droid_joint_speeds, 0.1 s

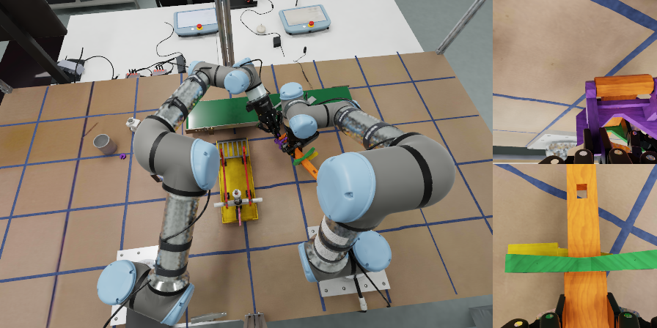R joints 93 -77 114 -113 -99 156, 430 -261 67, -25 -14 -96, -49 87 0, 38. L joints -115 -143 -52 -107 53 -43, 498 -183 120, -64 -38 -67, 49 -87 2, 10. Camera -36 -11 1019, 42 -3 -91, -11 -99 -2

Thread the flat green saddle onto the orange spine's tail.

[0.00, 0.00, 0.00, 0.00, 0.00, 0.00, 1.00, 0.00, -0.01, 0.00, 0.01, 0.00, 0.00, 1.00]
